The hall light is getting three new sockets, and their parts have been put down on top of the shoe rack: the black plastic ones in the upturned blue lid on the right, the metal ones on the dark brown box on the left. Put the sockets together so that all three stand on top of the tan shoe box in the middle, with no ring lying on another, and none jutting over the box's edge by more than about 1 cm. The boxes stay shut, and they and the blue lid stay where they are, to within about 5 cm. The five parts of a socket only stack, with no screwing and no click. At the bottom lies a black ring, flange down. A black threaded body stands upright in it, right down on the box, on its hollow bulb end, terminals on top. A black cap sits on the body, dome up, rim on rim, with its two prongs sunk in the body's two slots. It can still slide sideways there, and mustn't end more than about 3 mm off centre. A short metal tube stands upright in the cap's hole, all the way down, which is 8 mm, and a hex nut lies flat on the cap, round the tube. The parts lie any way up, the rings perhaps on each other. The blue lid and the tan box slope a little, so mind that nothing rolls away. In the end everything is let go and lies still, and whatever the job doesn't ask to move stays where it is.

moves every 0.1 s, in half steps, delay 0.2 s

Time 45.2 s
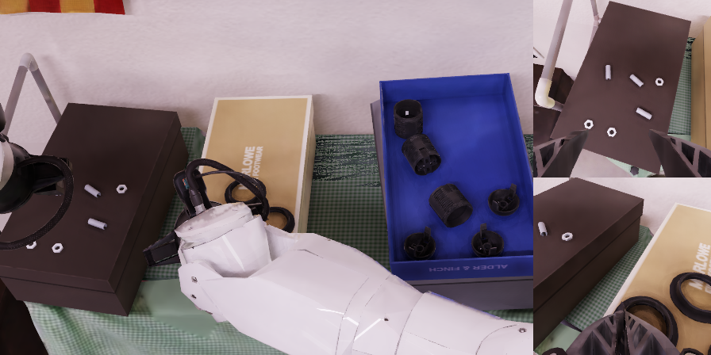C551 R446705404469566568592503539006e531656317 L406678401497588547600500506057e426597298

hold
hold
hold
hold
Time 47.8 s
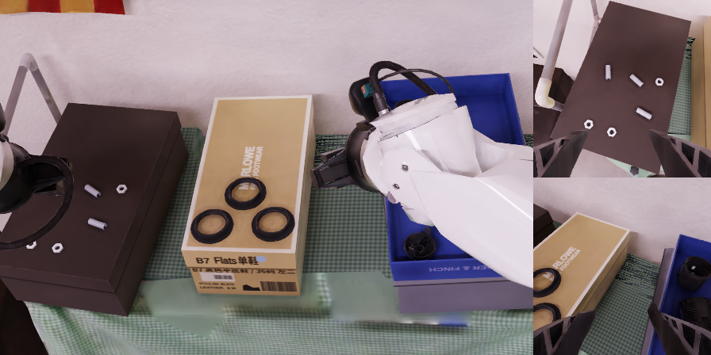C551 R502686410476572565594501535051e574646315 L406678401497588547600500506057e426597298

R560518514500504498500
R547518511
R535516508
R525512506498502498500
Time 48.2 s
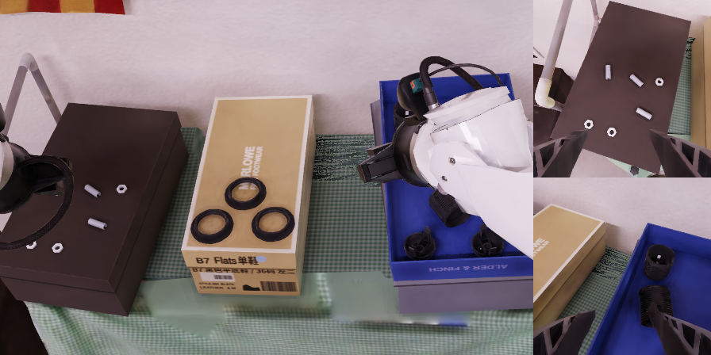C551 R513689412477573564594500534051e579645313 L406678401497588547600500506057e426597298

R518510502e504484496
R516508502e506480495
R521504506
R517504506
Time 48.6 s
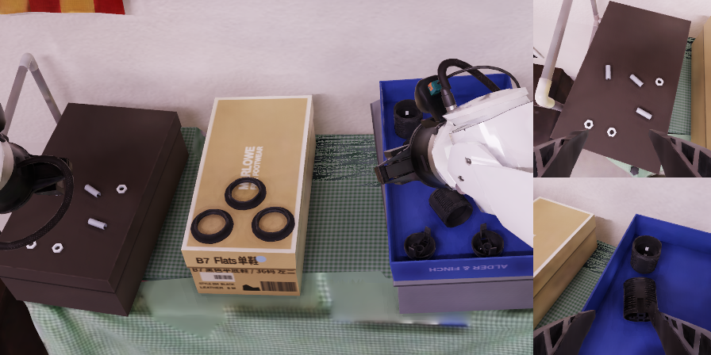C551 R518692413477574564594500533051e581644312 L406678401497588547600500506057e426597298

R515504505
R515506505
R514506503e502486498
R510506503e500484498
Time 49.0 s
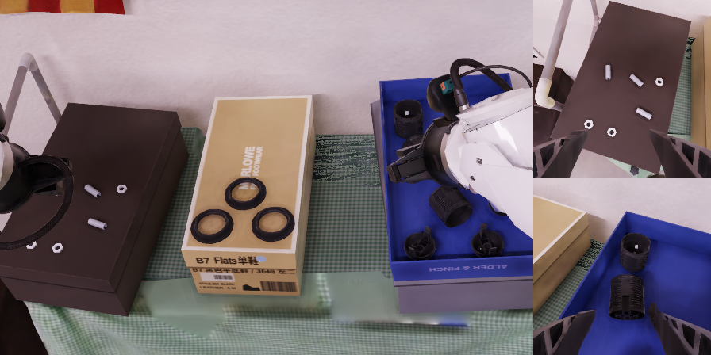C551 R521693414478574564594500533051e582643311 L406678401497588547600500506057e426597298

R508500503
hold
hold
hold
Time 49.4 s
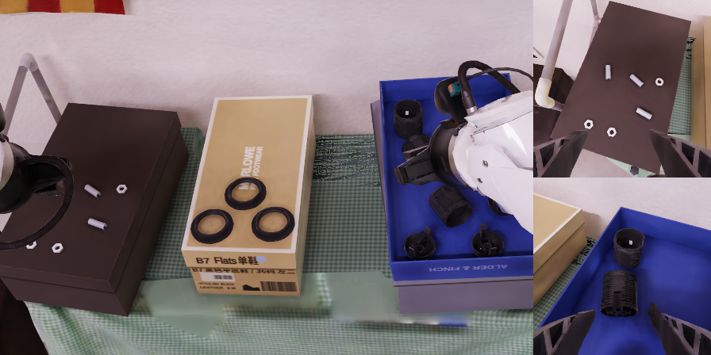C551 R522694414478574564594500533051e581641311 L406678401497588547600500506057e426597298

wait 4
R497506506495502492500
R493516515492504485500
R488522519494502484500
R490528521495502486500
R494528519495502492500
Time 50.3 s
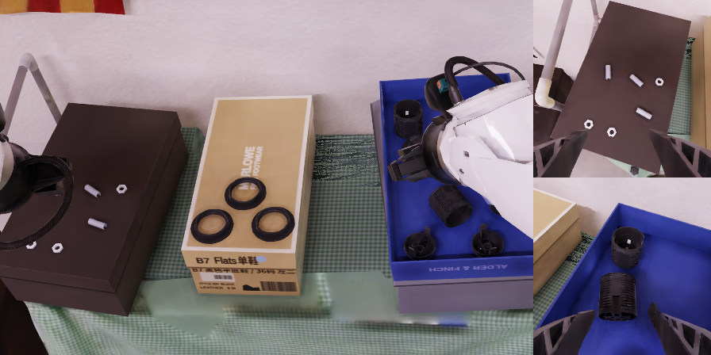C551 R521696417485577562595494531051e576641314 L406678401497588547600500506057e426597298

R493526515e469494509
R499520510e480490504
R503510510
R501504506500500498475
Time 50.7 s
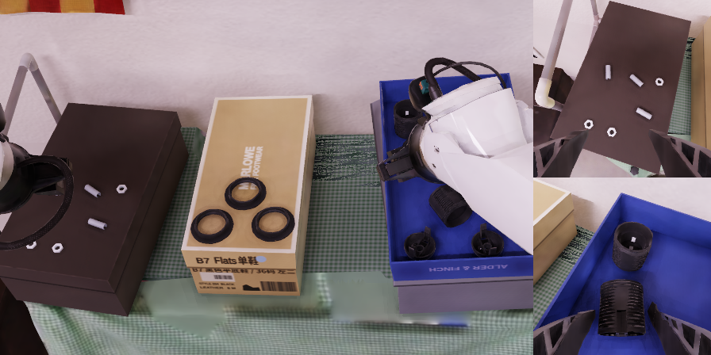C551 R520701420487579560595492531051e569641316 L406678401497588547600500506057e426597298

R500502502500500500475
R500502498500500500486
R500502498500500500490
R500502498500500500490
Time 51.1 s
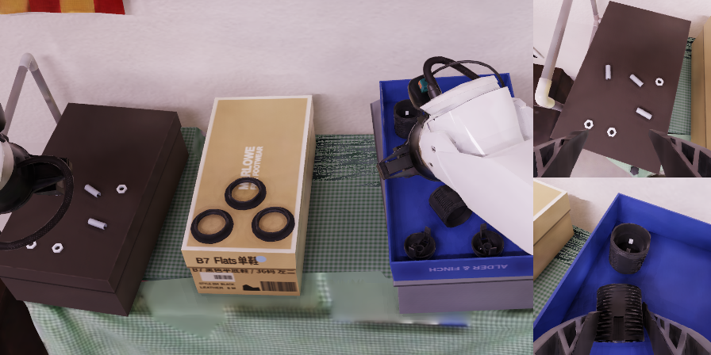C551 R520701421488579560595491531037e568640316 L406678401497588547600500506057e426597298

R500502500500500500490
R500498500
R500494500
R500482500
R498470502
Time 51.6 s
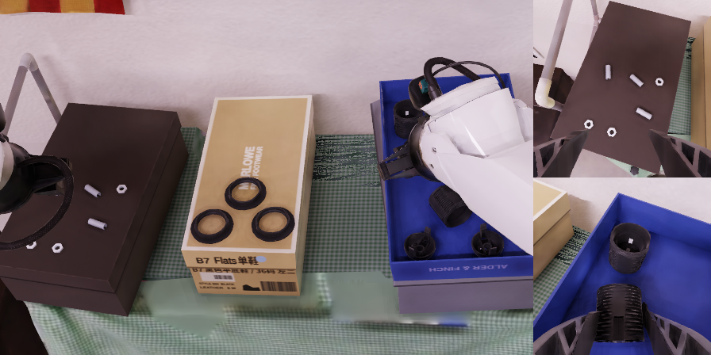C551 R520701420488579560595491531037e568640316 L406678401497588547600500506057e426597298

R498462504e490468497
R498462504e487466495
R505476506
R502492502
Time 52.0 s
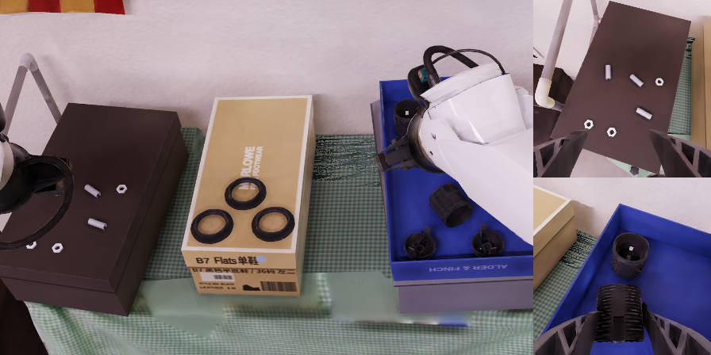C551 R520695421487579560595492531037e567637316 L406678401497588547600500506057e426597298

hold
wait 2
R498488500501494492490
R498476500502486484490
R490468501506482477490
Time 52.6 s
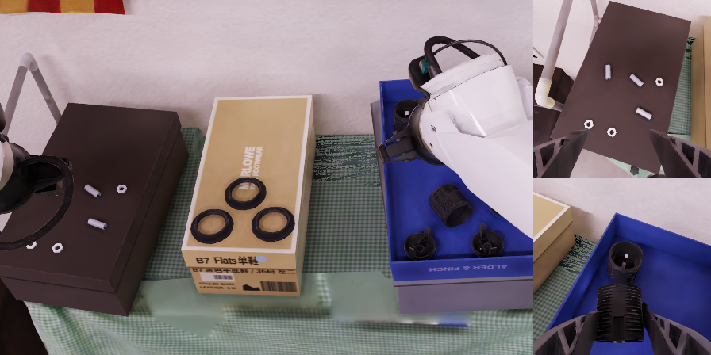C551 R520694421489579560594489532037e566634315 L406678401497588547600500506057e426597298

R488472501507480473490
R476484498507476473490
R474492497507476471490e461464494
R471496495507476471490e457462492
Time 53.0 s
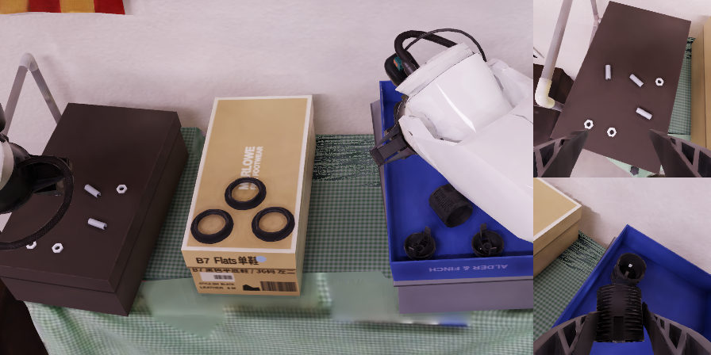C551 R517689421494578562584471545037e561629315 L406678401497588547600500506057e426597298

R476490498509476469490
R476494498507476469490
R472494497507476471490
R472494497507476471490
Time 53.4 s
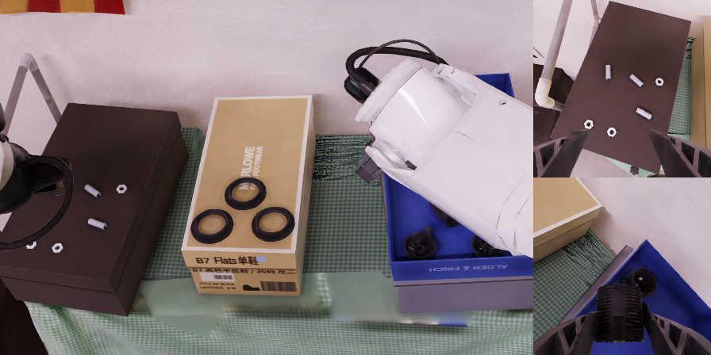C551 R512688420499576565567452557037e554624314 L406678401497588547600500506057e426597298

R474496497507476471490e457476490
R472498497507476471490e455478489
R476498498509478469490
R474500499507476471490
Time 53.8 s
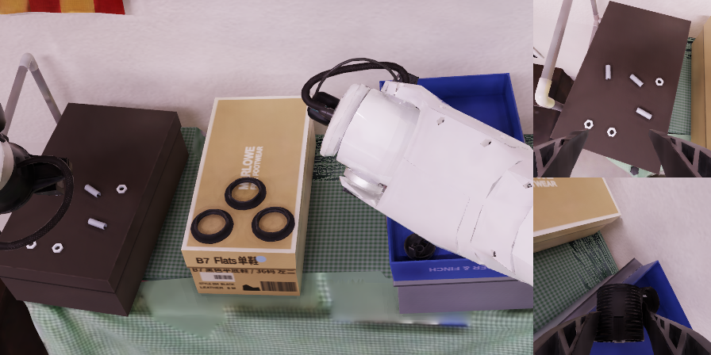C551 R506687420502572569545437564037e546621313 L406678401497588547600500506057e426597298

R472500497507476471490
R474498497507478471490
R469502495507476471490
R472500497507476471490
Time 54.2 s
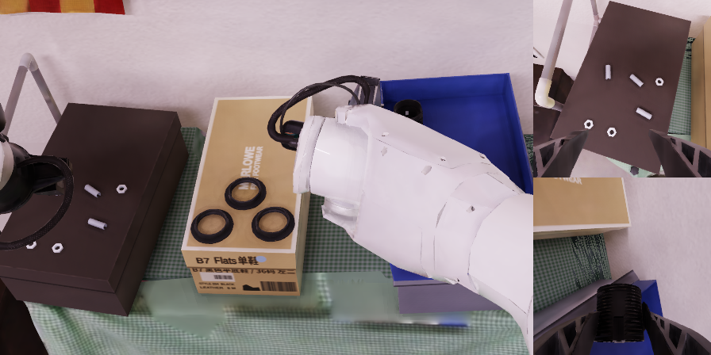C551 R501687419505567574519427566037e539619311 L406678401497588547600500506057e426597298

R473502495505476471490
R474500497507476471490
R474500497507476471490
R472502497507476469490e486506499
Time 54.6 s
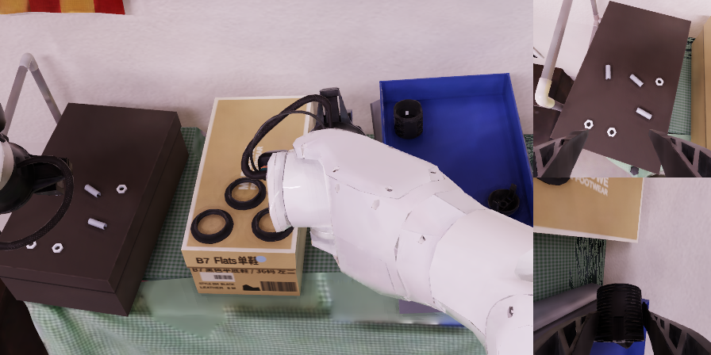C551 R495687419506562578492422562037e533618309 L406678401497588547600500506057e426597298

R472502497507476469490e490508501
R469512493504478476490
R469510493505476473490
R471508495507476471490
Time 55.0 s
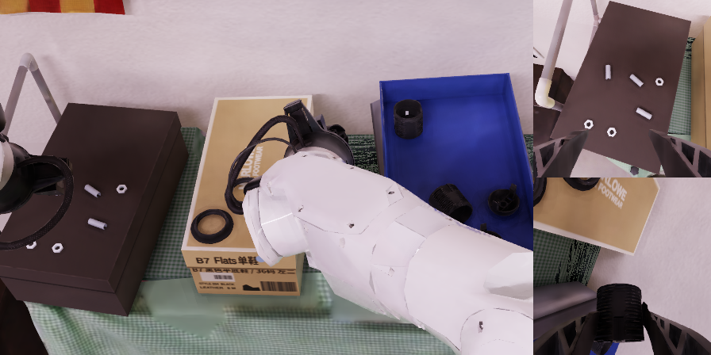C551 R489687418504557582465424555037e529619308 L406678401497588547600500506057e426597298

R474506497507476471490e490508501
R474506497505476469490e496510504
R471512495503478474490
R467510493505478473490
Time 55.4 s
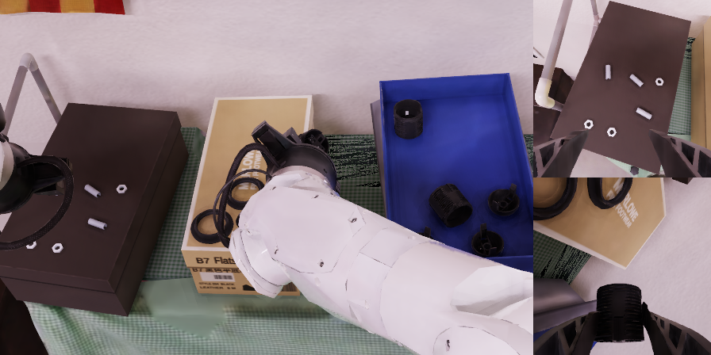C551 R484688418502552586439433542037e525619307 L406678401497588547600500506057e426597298

R471508495507476471490
R474506497507476471490e498508504
R476506496507476471490e505512508
R471514495504478476490
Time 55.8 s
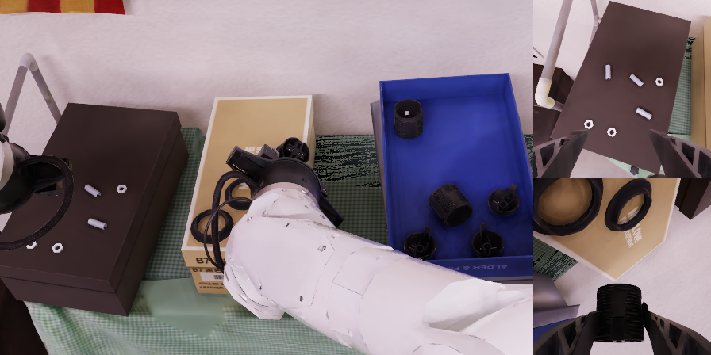C551 R478689417497547588420446526037e521621307 L406678401497588547600500506057e426597298

R471514495505478473490
R473514495507478471490
R474512497507476469490e501514506
R472510497507476471490e507514511
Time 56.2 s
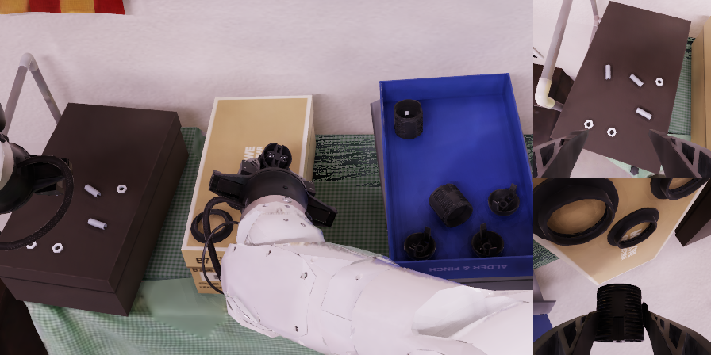C551 R472692416492545589408462510037e520623307 L406678401497588547600500506057e426597298

R474516497504480478490
R483510496503488486490
R486506497503488486490
R486506499502486484490e515512512
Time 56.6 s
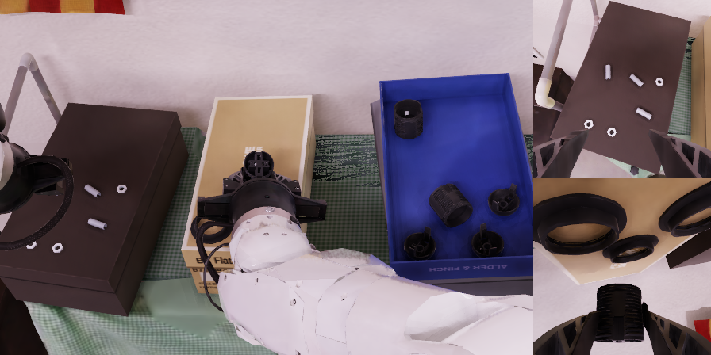C551 R467693416487543589402479495037e520625308 L406678401497588547600500506057e426597298

R484504500503488486490e520514516
R490510497501492492490
R485508495503490490490
R486508497503488488490
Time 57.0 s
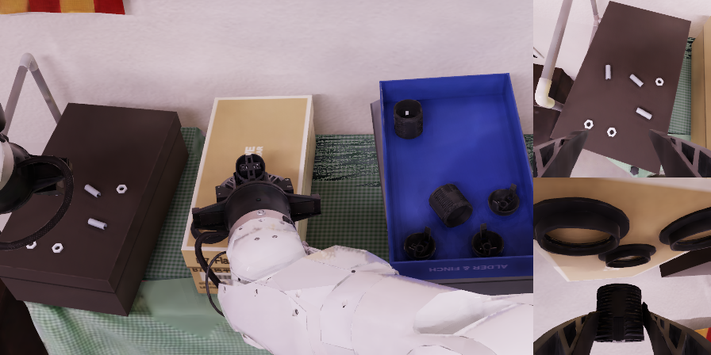C551 R465694416483542589401490486037e521626309 L406678401497588547600500506057e426597298

R488506497501490488490e515512512
R494502501501496494490e520512514
R498504500
hold
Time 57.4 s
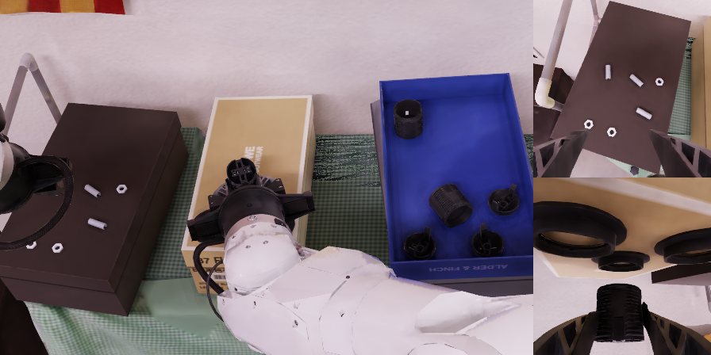C551 R463695415481542589402498480037e521627310 L406678401497588547600500506057e426597298

hold
hold
R499504506
R497508512
R495512513
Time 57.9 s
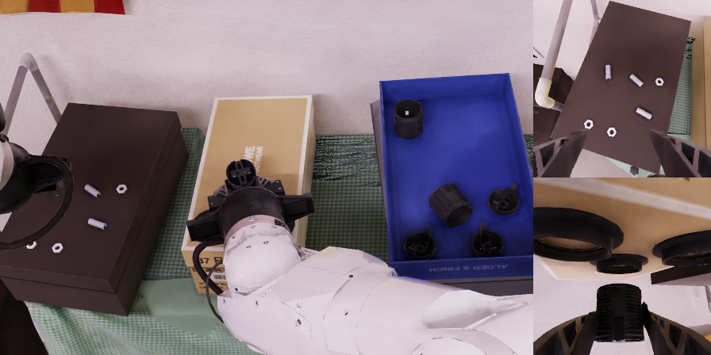C551 R463695416481542589402497480037e522629311 L406678401497588547600500506057e426597298

R495514511e514534517
R497514506e520532518
R500516502
R498514496
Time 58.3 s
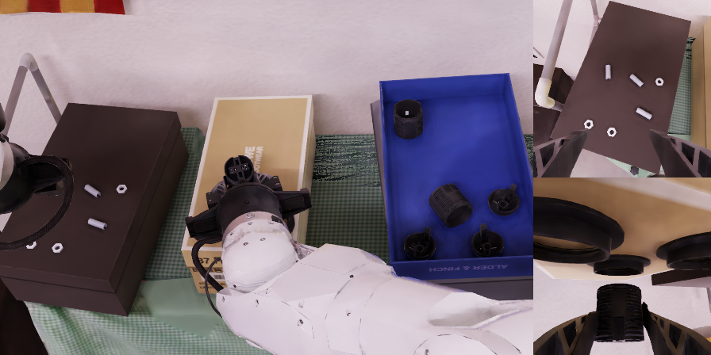C551 R462698418481541589402498480037e523633312 L406678401497588547600500506057e426597298

R500514496
R501508494e517514508
R501506490e521512510
R499508492488500499490
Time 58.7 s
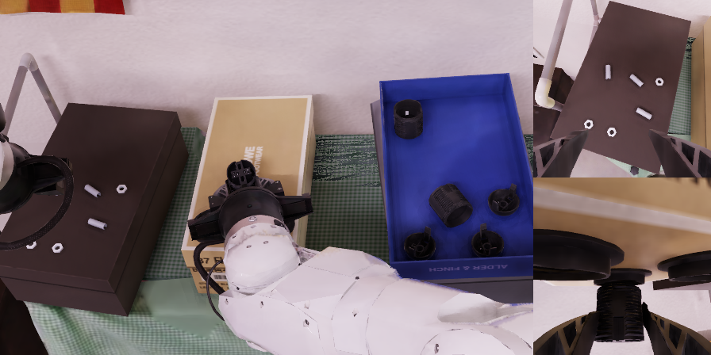C551 R462699418481541589402499480037e525635313 L406678401497588547600500506057e426597298

R498506496479500496490
R498496502480500498490
R498496502482500498490e509508505
R498498500481500496490e507514505
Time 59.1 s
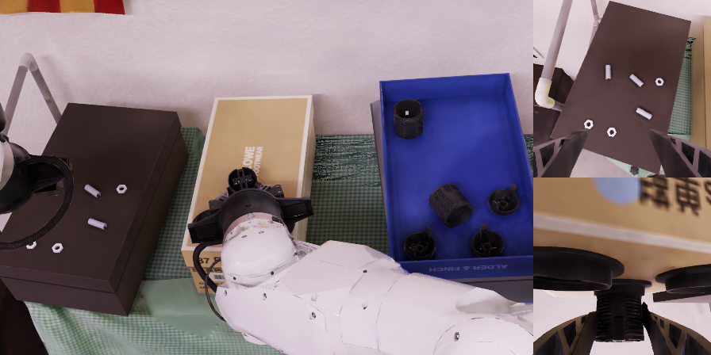C551 R462701416482552584402498481037e527636315 L406678401497588547600500506057e426597298

R498504500478500498490
R498502500482500498490
R498502500488500499490
R496506498494500501490
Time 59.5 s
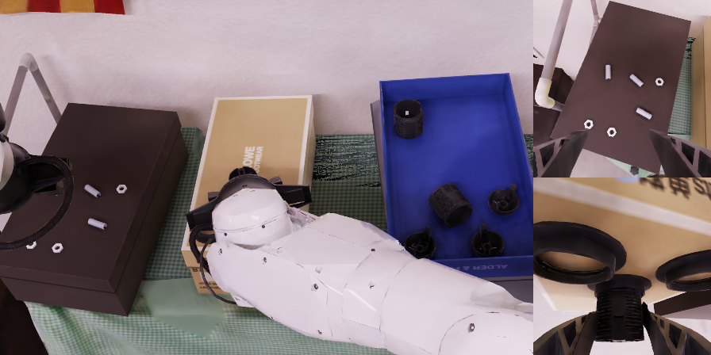C551 R463701417484564575402498481037e527638315 L406678401497588547600500506057e426597298

R496508500
R494510501e502520504
R494508503e502524504
R496506500
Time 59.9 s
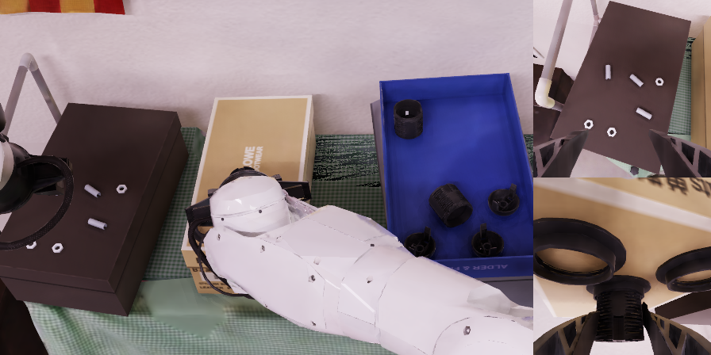C551 R462702417484565574402499481037e526640315 L406678401497588547600500506057e426597298

hold
hold
hold
hold
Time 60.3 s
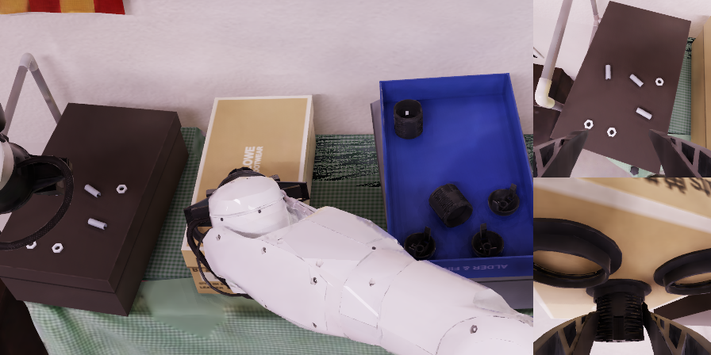C551 R462703417484566574402497481037e526642315 L406678401497588547600500506057e426597298

R500502500498500498518
R500502500498500500518
R498500500500500500512
hold
hold
